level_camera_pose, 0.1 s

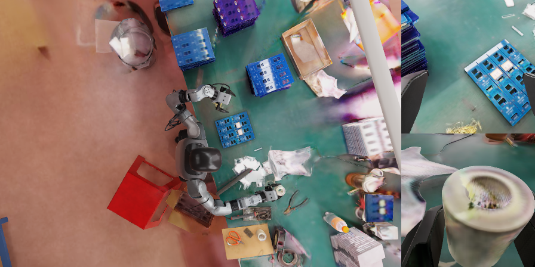R 354 1931 -285, 91 29 29, 30 0 -95, 50. L 77 1781 164, 74 59 -32, -39 -1 -92, 82. Camera 2019, -4 100 1, 100 4 0
R588983179591529529530500405050 L519945291574559468461499408082

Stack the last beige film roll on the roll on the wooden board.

R588983177592530527528501404008
